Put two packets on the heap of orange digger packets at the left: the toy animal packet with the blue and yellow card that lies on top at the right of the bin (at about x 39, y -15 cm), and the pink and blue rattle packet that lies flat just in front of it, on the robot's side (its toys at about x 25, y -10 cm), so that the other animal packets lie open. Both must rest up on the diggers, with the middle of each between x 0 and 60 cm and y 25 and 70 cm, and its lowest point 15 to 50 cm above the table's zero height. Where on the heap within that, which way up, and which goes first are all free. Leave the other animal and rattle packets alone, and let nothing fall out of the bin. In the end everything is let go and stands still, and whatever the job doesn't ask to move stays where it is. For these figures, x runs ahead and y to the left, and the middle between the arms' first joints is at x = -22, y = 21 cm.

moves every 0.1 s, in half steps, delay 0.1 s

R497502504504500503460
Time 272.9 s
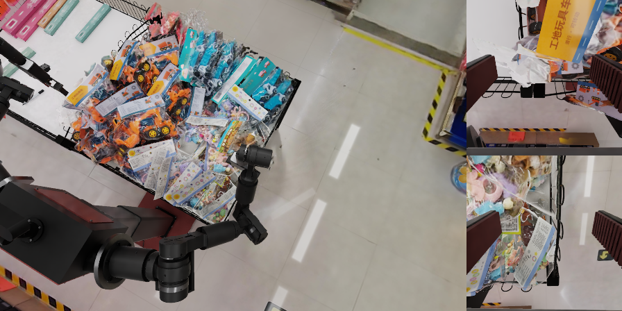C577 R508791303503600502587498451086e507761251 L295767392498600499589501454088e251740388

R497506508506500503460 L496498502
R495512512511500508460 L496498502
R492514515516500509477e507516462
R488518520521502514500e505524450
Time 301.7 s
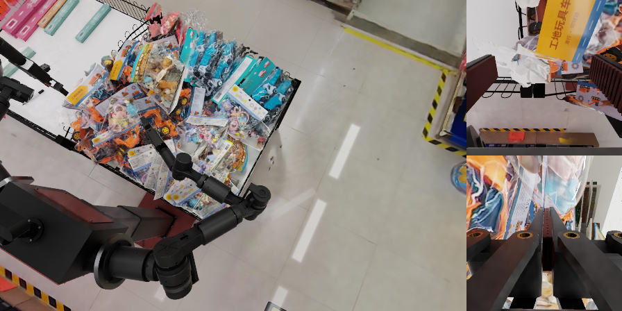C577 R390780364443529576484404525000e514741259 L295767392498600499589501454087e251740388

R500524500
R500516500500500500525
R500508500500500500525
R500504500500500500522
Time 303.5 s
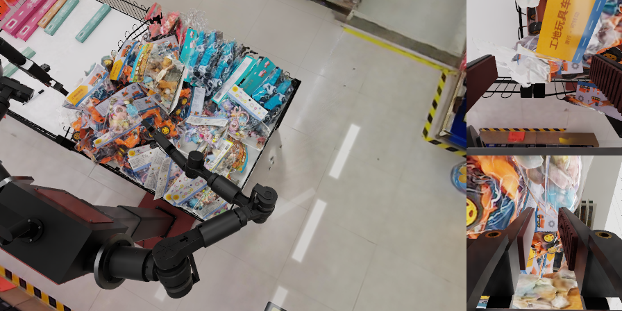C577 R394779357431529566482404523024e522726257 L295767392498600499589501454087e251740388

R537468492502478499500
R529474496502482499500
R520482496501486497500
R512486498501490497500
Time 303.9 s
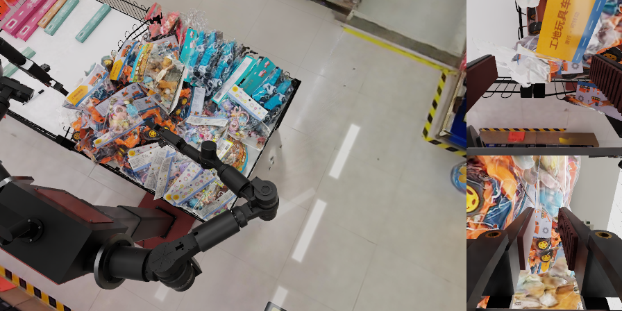C577 R400774355421528555479404520024e524706259 L295767392498600499589501454087e251740388

R506492499
R503496501
hold
hold
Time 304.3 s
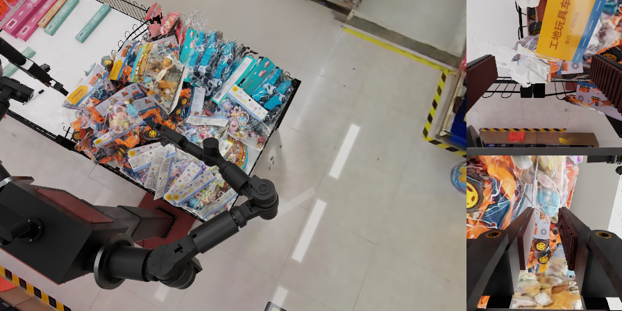C577 R401772355420529553478404519024e523701260 L295767392498600499589501454087e251740388

hold
hold
hold
hold
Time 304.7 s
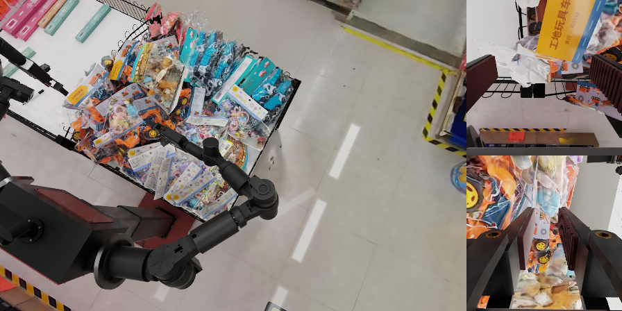C577 R401772355420529553478404519024e523701260 L295767392498600499589501454087e251740388

hold
hold
hold
hold
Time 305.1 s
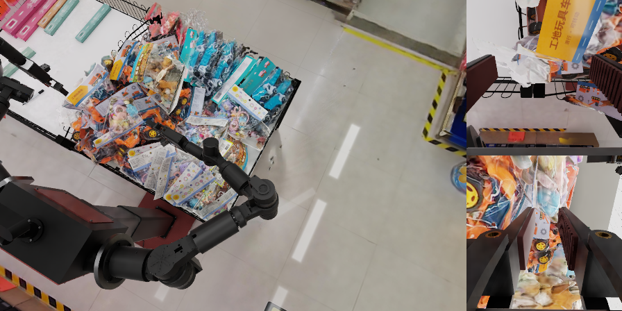C577 R401772355420529553478404519024e523701260 L295767392498600499589501454087e251740388

hold
hold
hold
hold
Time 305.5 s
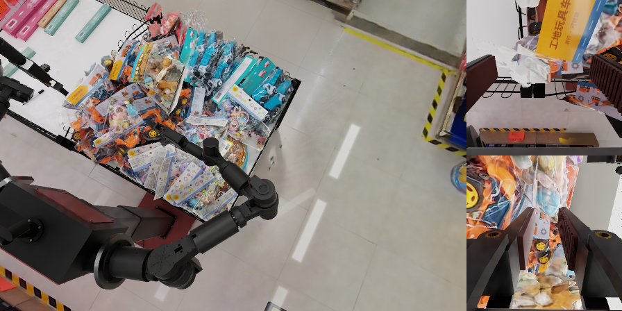C577 R401772355420529553478404519024e523701260 L295767392498600499589501454087e251740388

done
